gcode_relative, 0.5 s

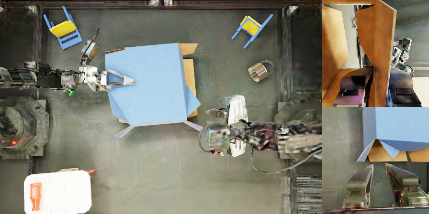R 29 -136 149, 24 57 -79, 93 10 36, 23. L 132 86 143, 2 -100 0, 1 0 100, 3. Camera -11 -10 848, 10 1 -99, 1 -100 -1

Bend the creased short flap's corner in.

T1 G91 G1 X-8.1 Y-5.9 Z-0.1 A-1.6 B17.1 C-10.1 S26.1
T2 G91 G1 X0.9 Y0.3 Z-0.1 A0.0 B0.0 C0.2 S0.0
